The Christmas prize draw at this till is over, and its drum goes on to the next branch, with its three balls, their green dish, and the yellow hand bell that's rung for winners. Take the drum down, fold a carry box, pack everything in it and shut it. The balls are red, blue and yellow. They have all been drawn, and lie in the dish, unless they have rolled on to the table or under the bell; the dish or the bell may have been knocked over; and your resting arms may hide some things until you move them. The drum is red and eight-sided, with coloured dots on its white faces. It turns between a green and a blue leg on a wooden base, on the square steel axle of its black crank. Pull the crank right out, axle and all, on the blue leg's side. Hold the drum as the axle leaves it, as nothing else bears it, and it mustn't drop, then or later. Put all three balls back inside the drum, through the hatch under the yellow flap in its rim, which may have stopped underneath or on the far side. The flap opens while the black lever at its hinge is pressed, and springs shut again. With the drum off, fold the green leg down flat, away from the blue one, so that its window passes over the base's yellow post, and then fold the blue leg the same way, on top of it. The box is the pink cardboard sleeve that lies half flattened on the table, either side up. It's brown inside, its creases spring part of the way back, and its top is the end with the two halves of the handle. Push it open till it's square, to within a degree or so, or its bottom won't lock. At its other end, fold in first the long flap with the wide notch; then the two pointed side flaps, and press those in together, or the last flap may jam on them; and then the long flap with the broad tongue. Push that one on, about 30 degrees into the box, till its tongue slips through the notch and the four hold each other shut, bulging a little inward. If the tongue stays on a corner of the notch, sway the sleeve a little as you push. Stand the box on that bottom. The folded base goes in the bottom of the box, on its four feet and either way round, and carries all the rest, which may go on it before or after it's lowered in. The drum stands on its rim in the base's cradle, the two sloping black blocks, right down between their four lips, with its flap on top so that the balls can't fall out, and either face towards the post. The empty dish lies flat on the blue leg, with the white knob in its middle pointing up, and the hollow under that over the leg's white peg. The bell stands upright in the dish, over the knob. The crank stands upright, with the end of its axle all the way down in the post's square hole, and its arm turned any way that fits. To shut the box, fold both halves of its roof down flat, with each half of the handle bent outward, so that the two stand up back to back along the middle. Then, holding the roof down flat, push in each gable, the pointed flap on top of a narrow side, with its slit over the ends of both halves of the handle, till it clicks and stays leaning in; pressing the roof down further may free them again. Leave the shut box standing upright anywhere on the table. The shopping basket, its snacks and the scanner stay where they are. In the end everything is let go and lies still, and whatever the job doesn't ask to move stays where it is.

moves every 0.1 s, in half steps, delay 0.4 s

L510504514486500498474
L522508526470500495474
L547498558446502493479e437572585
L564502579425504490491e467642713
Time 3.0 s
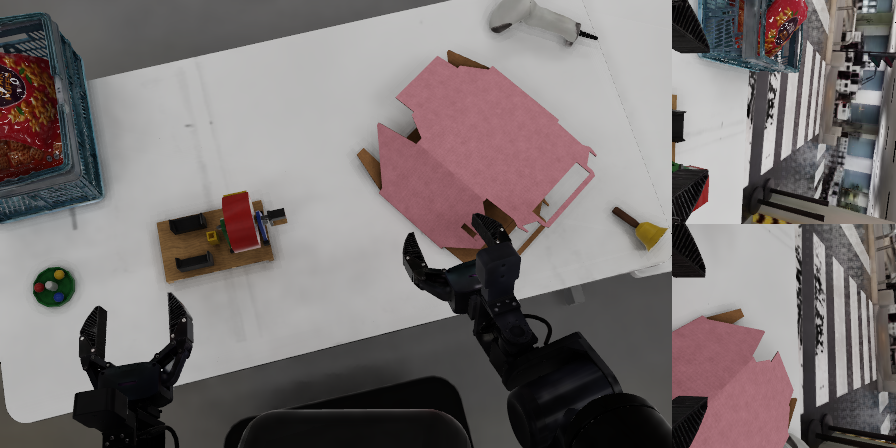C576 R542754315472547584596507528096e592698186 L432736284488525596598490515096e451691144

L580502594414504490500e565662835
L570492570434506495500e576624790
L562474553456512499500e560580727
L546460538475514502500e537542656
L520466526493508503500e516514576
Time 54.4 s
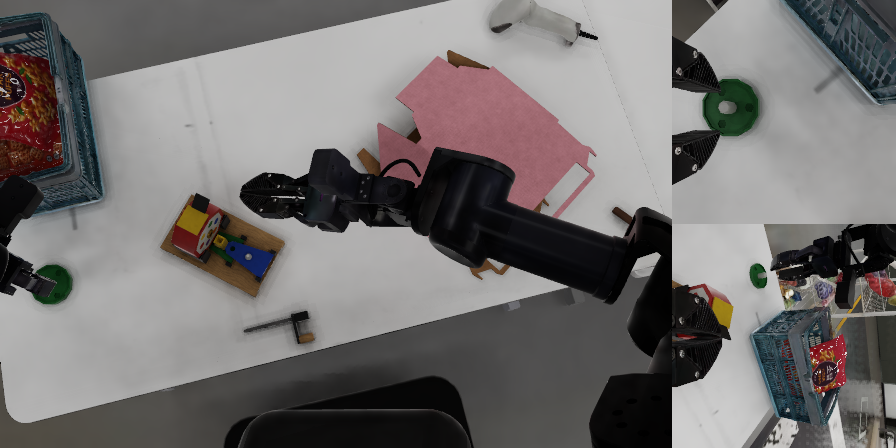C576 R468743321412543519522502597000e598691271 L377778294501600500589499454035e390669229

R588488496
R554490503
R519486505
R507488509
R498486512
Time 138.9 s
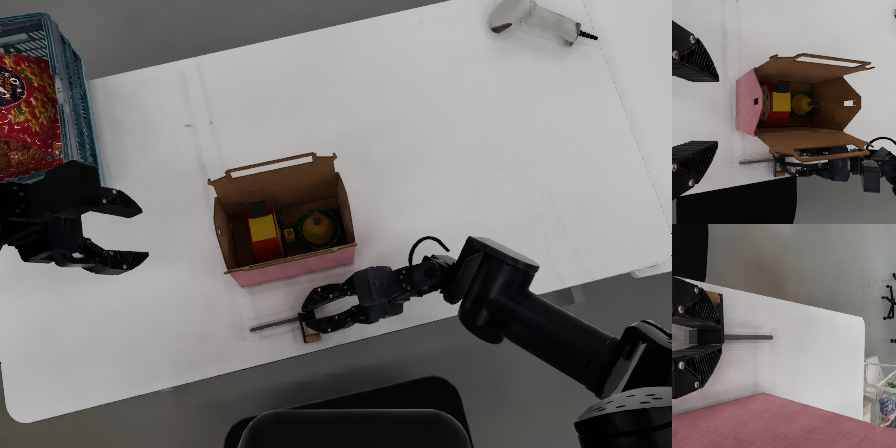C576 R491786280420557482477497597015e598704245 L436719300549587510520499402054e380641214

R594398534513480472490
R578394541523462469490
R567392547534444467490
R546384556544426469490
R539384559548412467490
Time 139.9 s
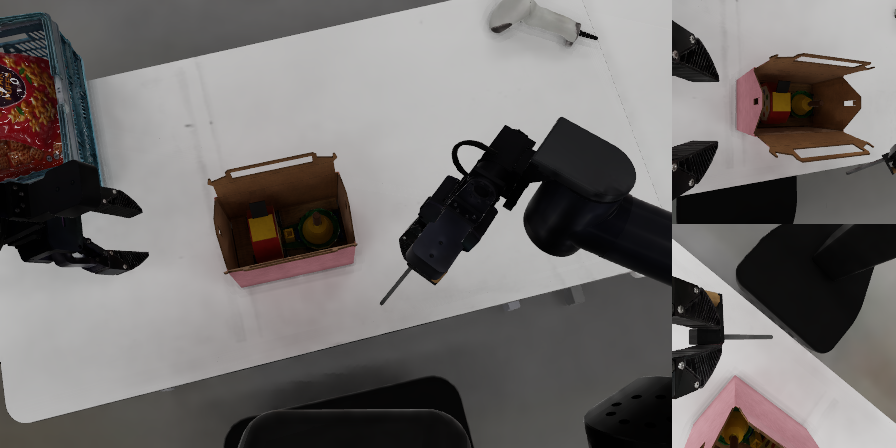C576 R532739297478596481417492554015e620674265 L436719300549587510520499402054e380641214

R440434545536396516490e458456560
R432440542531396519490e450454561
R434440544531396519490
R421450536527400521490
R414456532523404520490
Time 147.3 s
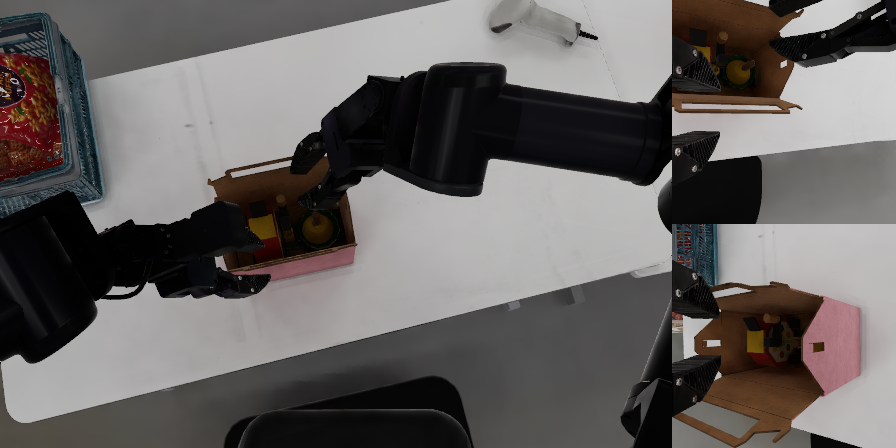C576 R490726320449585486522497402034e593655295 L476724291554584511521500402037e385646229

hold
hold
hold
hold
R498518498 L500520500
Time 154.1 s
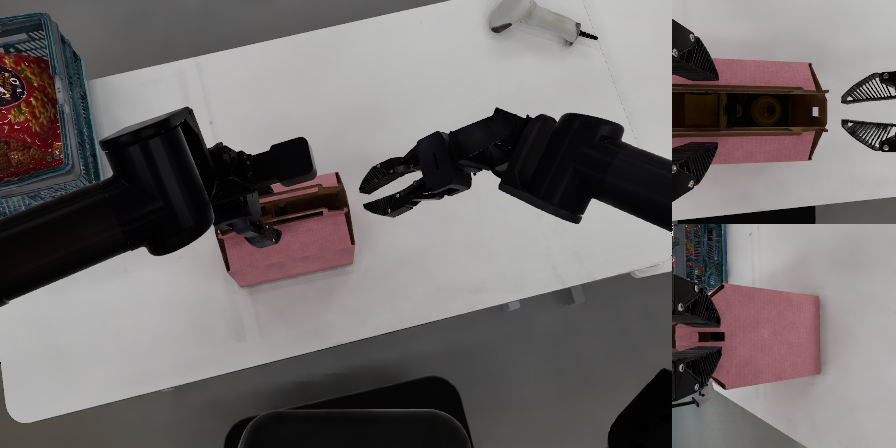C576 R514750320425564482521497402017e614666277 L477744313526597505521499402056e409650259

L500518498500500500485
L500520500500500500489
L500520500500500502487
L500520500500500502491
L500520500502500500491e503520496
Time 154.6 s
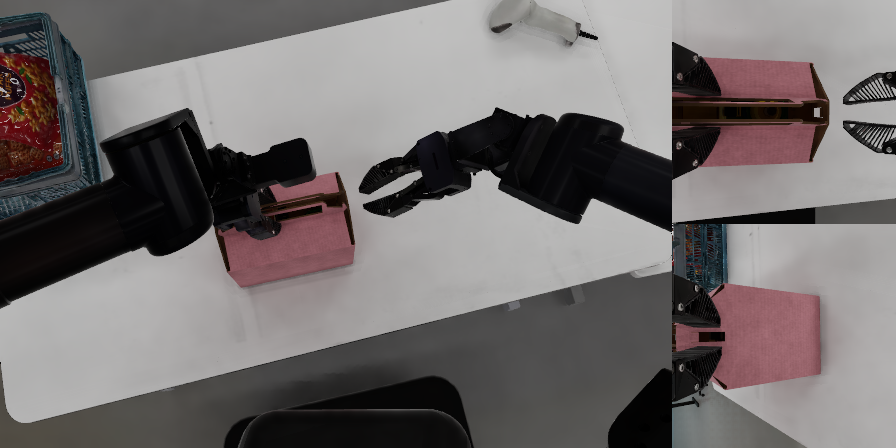C576 R514750320425564482521498402017e614666277 L477746313526596505521499402029e409651259

L500518500502500500494e501520496
L500514498
L500512500
L500514500
L500514500
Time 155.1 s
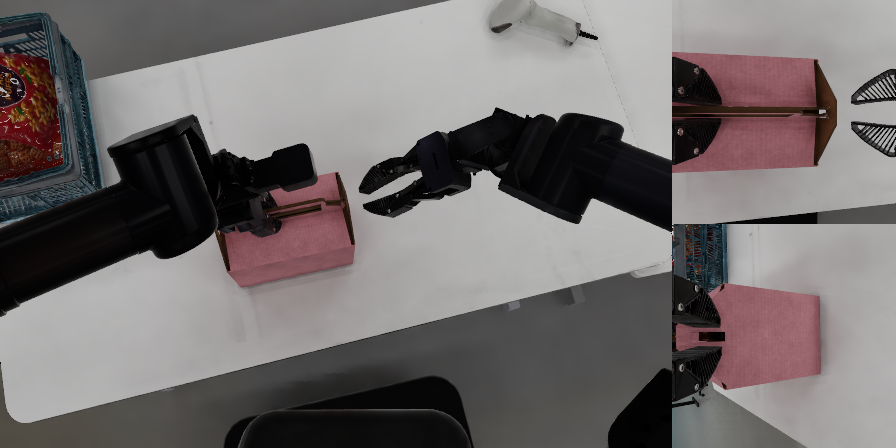C576 R514750320425564482521498402017e614666277 L477750313526597505521499402011e410653259

L500512498
L500510498
L500506498500500500492
L500504498500500500492
L500502500500502500495
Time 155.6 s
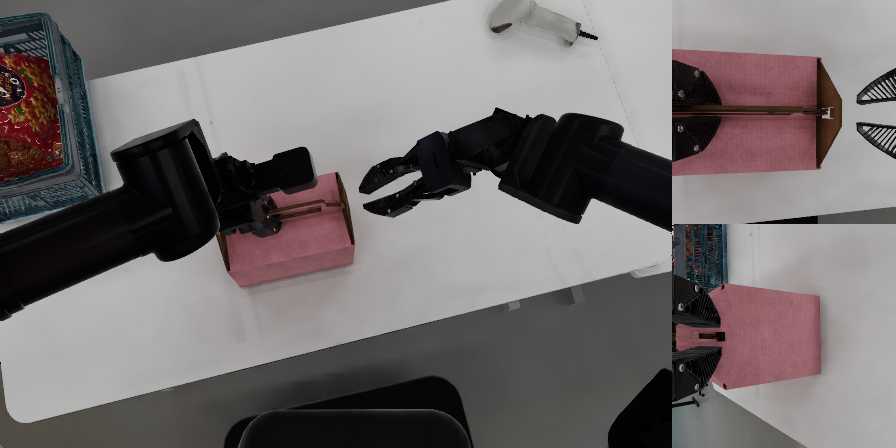C576 R514750320425564482521498402017e614666277 L477753314526597505521500402008e410655258

L500502500500502500495
L500502500500500500495
hold
hold
hold
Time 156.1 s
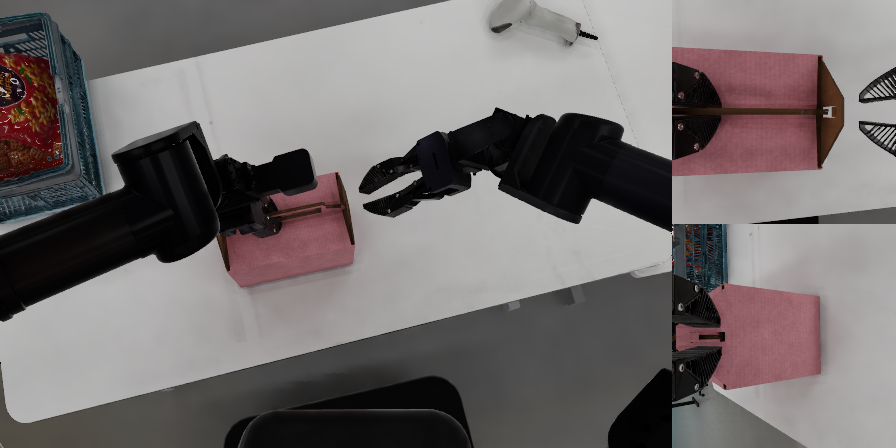C576 R514750320425564482521498402017e614666277 L477754313526597505521499402006e410656258

hold
R485500495
R469500493 L500502500
R455496489
R453496488500502502500
R457500489
R463506488
R479506492
R495504495
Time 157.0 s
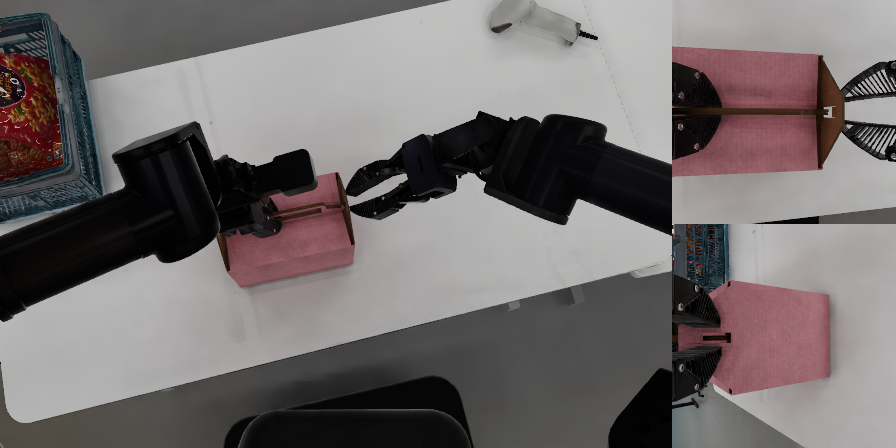C576 R508750319425564483520498402017e612668278 L477754313526597505521499402006e410656258

R514500500
R530498503
R549496508
R559494512
R551494512
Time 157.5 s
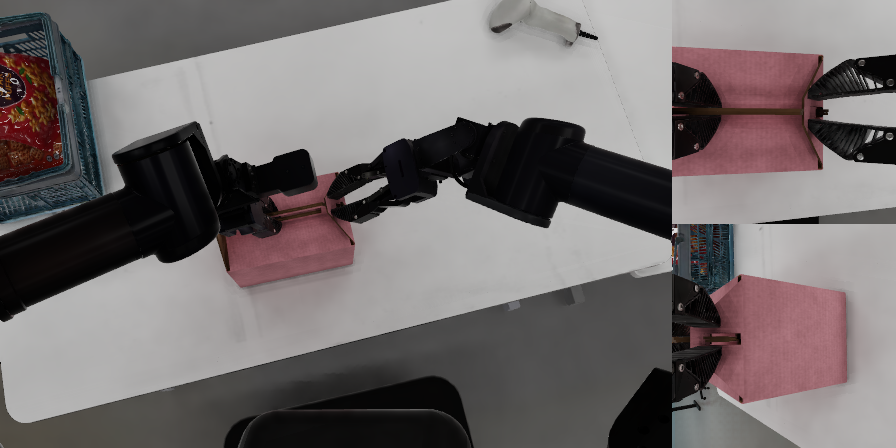C576 R502750318425564483520498402017e610669280 L477754313526597505521499402006e410656258

R537496510
R518500503
R510502502
R504502501
R504502501
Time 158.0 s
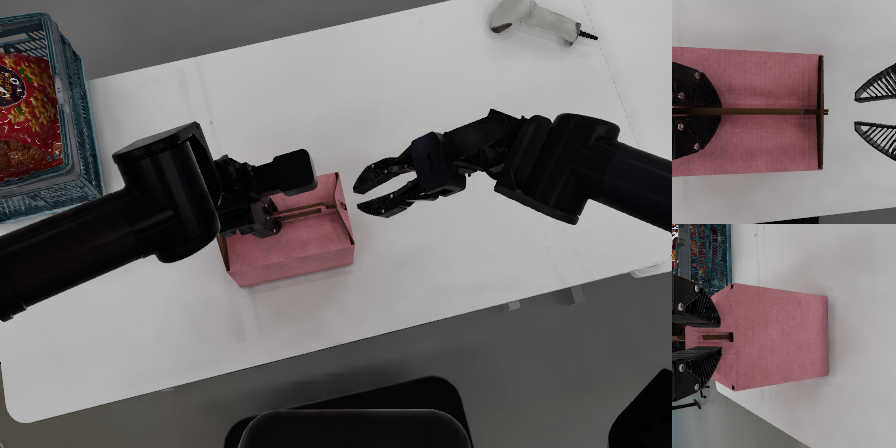C576 R512748320425564483520498402017e614666277 L477754313526597505521499402006e410656258

R504502501
R504502501
R504502501
hold
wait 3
L500500500500500500514
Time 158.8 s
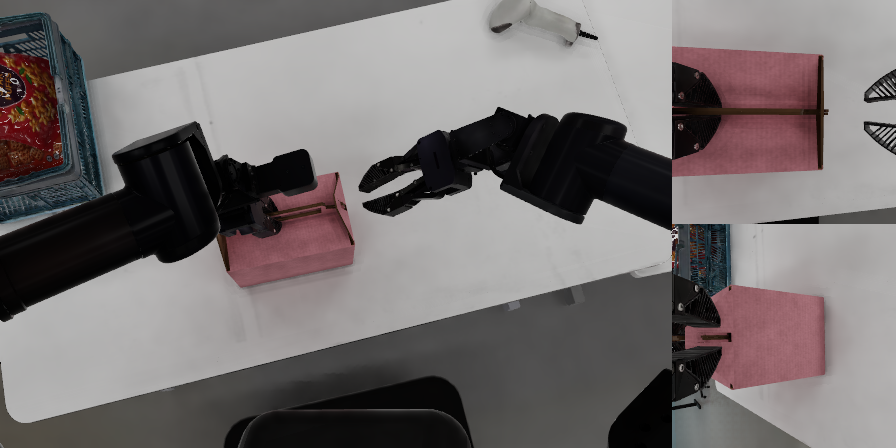C576 R514748320425564483520498402017e615666276 L477754313526597505521499402006e410656258

L500500500500500500513
L500500500500500500511
hold
hold
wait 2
L500478500
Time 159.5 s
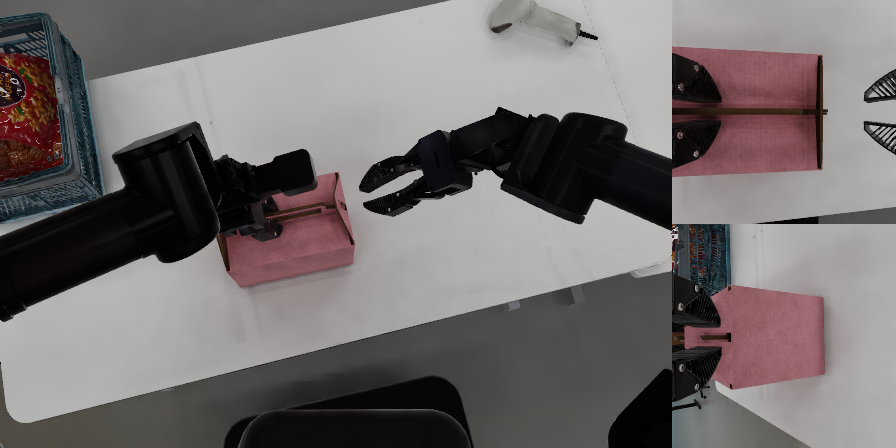C576 R514748320425564483520498402017e615666276 L477754313526597505521499402017e410656258

L500454500
L492432501501500492500
L480426499504500487500
L429440486508500461500
L398454477514502437500
L408486479506496461500
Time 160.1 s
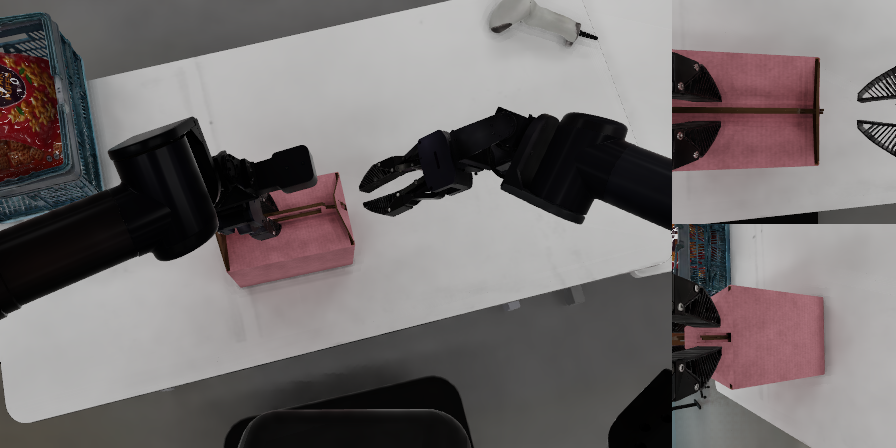C576 R514748320425564483520498402017e615666276 L477749313526596505521499402018e407654256

L429496474506500463500
L418482479513504445500
L399534485506494463500e485548433
L448564494503496482500e509554483
L494564497499498492500
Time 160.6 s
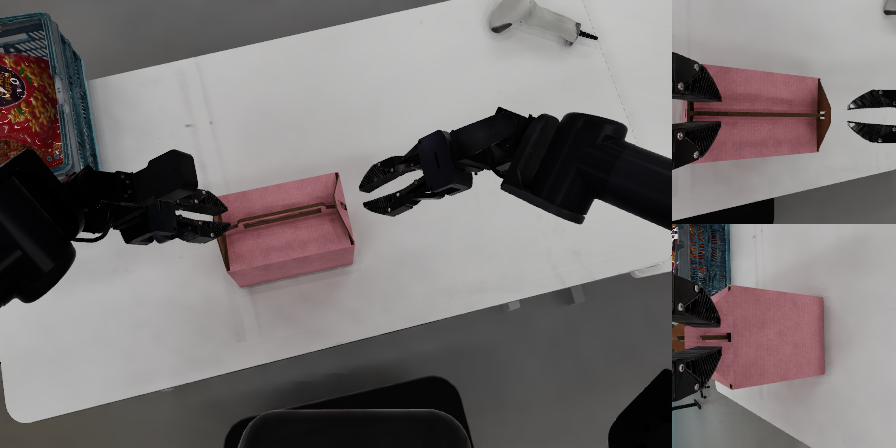C576 R514748320425564483520498402017e615666276 L461737310558580511519499402018e387653232

L502560502
L523532508
L535512508
L543498509
L547494510
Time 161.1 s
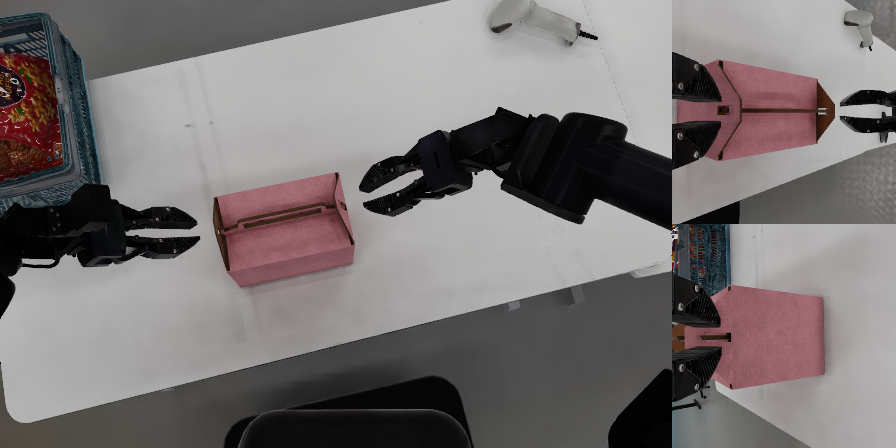C576 R514748320425564483520498402017e615666276 L448746307575564515520499402018e386662223

L541496509
L537500506
L522500504
L510498500
L488496496
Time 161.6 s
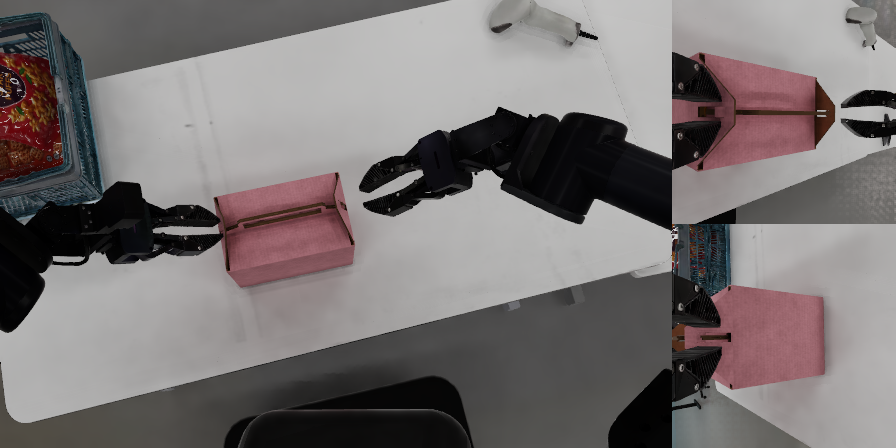C576 R514748320425564483520498402017e615666276 L457750309575565515521499402018e388665226

L475492494
L453490490
L443488491
L450490494
L466490498
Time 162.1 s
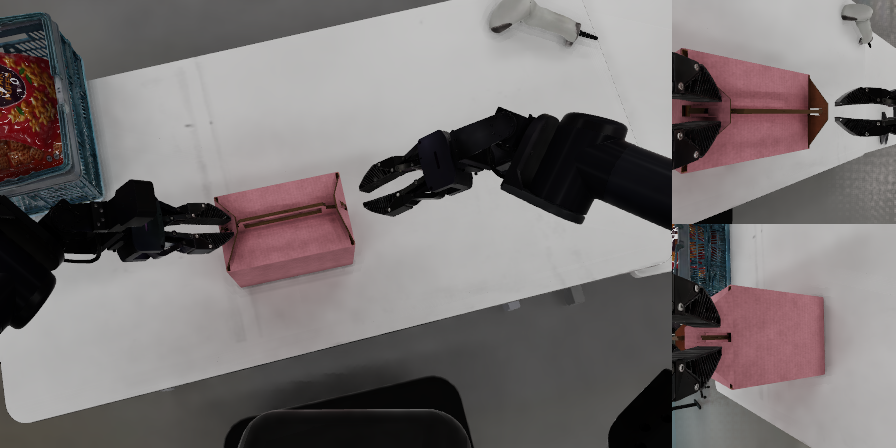C576 R514748320425564483520498402017e615666276 L459750309575564515520499402018e389666227

L484492501e498506489
L493494505e499506494
hold
hold
hold
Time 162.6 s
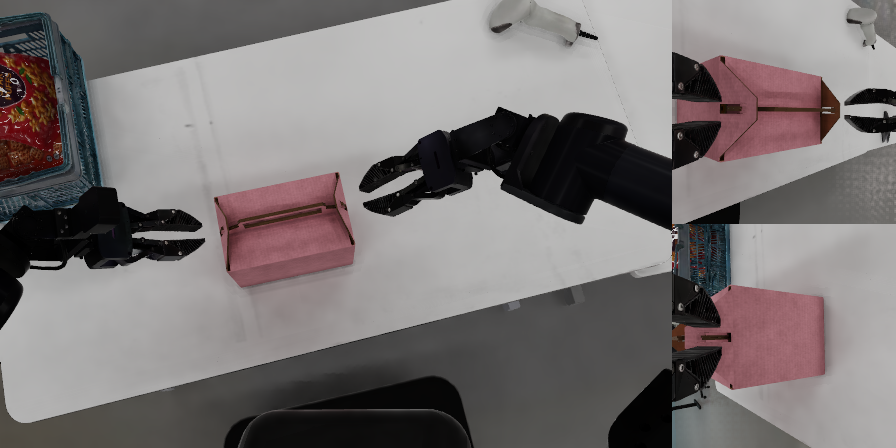C576 R514748320425564483520498402017e615666276 L449748307575564515520499402018e386664223

R519486497500500500532 L481484491500500500532
R539474496500500500532 L464472482502500500532
R567452497502500500524 L438450472502500500524
R582434495502498500509 L427434462500502498509
R567446499 L439446474
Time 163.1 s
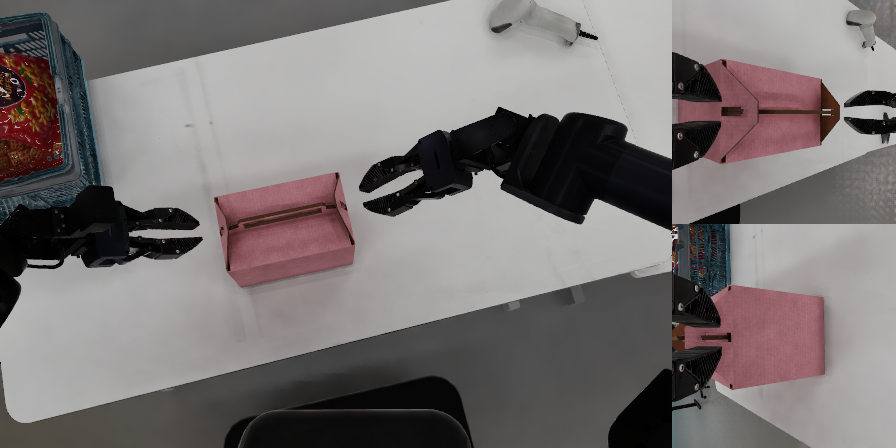C576 R514748320425564483520498402017e615666276 L448748307575564515520499402018e386665223

R536464500 L464464484
R512482498 L489482492
R502492500 L496490499
R496496499 L504496501
R496496499 L504496501
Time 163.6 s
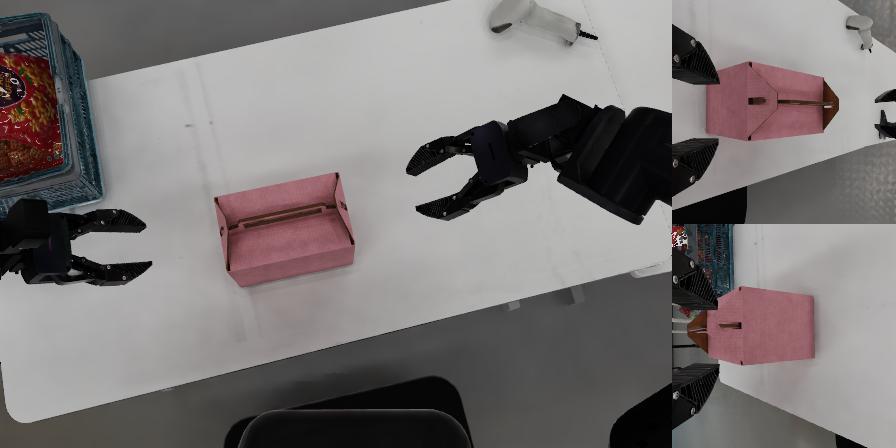C576 R532737319425564483520498402049e625657268 L433737299575564515520499402050e381657212

R498498502 L502496502
R498498502 L502496502
hold
hold
hold
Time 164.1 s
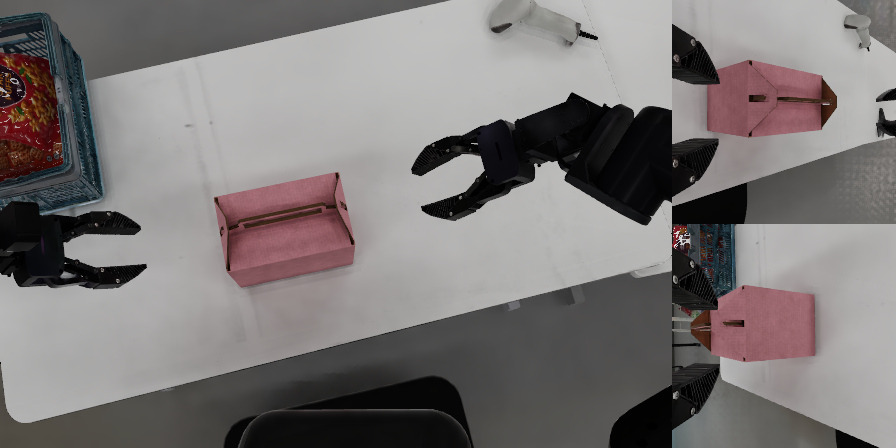C576 R533736319425564483521498402049e626655267 L432736298575564514520499402050e381656211

hold
hold
hold
hold
hold
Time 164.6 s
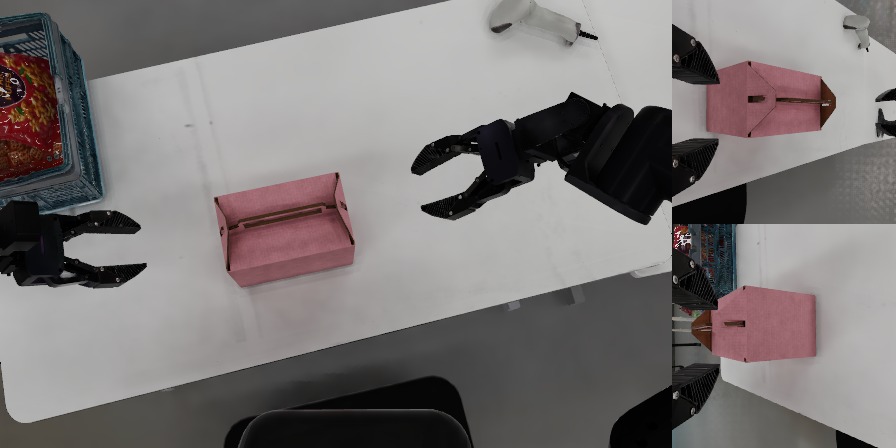C576 R533735319425564483521498402049e626655267 L432735299575564515520499402050e381656211

hold
hold
hold
hold
hold
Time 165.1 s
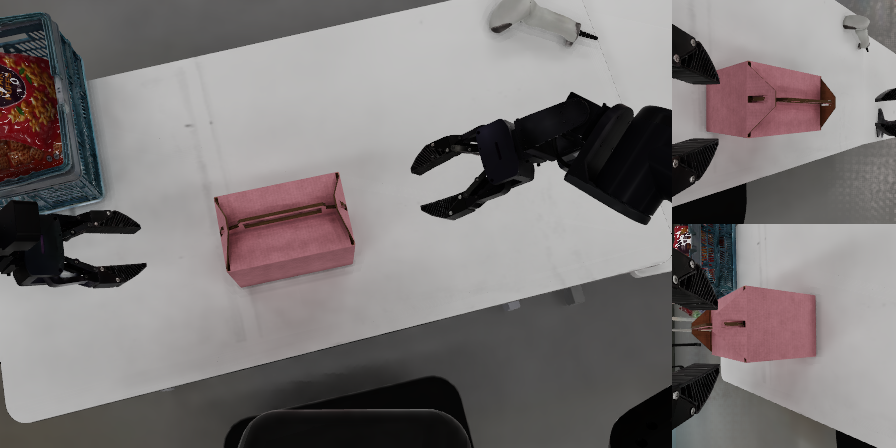C576 R532735319425564483521498402049e626655267 L432735299575564515520499402050e381656211

done
